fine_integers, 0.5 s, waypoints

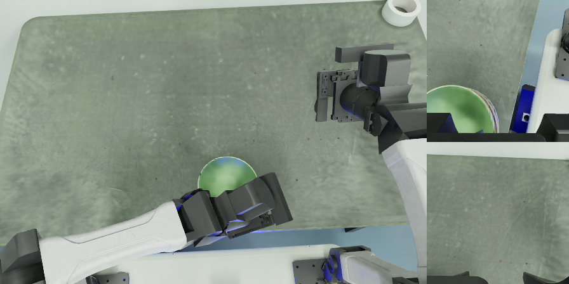R 334 -295 236, 71 2 -70, 3 -100 0, 73. L 136 -75 125, 22 -50 -84, -96 -24 -11, 35. Camera -2 -14 862, 40 -2 -92, -7 -100 -1
33359,-29475,23590,-28863,-471,-12047,7292,13575,-7471,12473,21681,-17547,7361,3493

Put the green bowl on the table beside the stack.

33356,-29475,23582,-28865,-471,-12044,7292,13618,-7135,11505,21776,-17599,7172,0
